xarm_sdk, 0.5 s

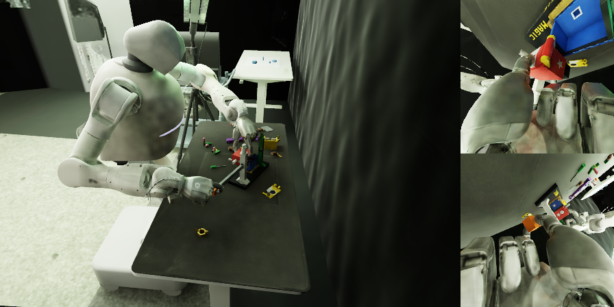R 347 -267 115, 34 56 -76, -86 51 -1, 18, tips -49 -82 193, -47 -107 193, -28 -80 96, -7 -84 89, 10 -90 78. L 451 0 130, -6 -36 -93, 86 -49 13, 59, tips -50 60 198, -49 132 198, -25 77 97, -6 79 93, 13 85 83. Camera 473 -1095 816, -6 84 -53, 100 7 0
right.set_servo_cartesian([346.6, -267.5, 115.1, -179.1, 40.9, -120.4])
right.set_gripper_position(159)
right.move_thumb(-48.7, -81.9, 193.1)
right.move_index(-47.1, -107.1, 193.0)
right.move_middle(-27.6, -79.5, 96.2)
right.move_ring(-7.1, -83.6, 88.9)
right.move_little(10.0, -90.1, 78.5)
left.set_servo_cartesian([451.2, 0.0, 129.7, 171.9, 20.2, 57.8])
left.set_gripper_position(509)
left.move_thumb(-49.9, 60.5, 198.0)
left.move_index(-49.4, 131.6, 198.4)
left.move_middle(-25.5, 77.0, 97.0)
left.move_ring(-6.1, 78.6, 92.7)
left.move_little(12.9, 84.7, 83.5)

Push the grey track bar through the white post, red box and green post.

right.set_servo_cartesian([350.5, -260.2, 115.2, -179.1, 40.9, -120.3])
right.set_gripper_position(0)
right.move_thumb(-48.7, -81.8, 193.2)
left.set_servo_cartesian([451.0, 0.1, 129.6, 172.0, 20.3, 57.8])
left.set_gripper_position(145)
left.move_little(12.9, 84.9, 83.3)
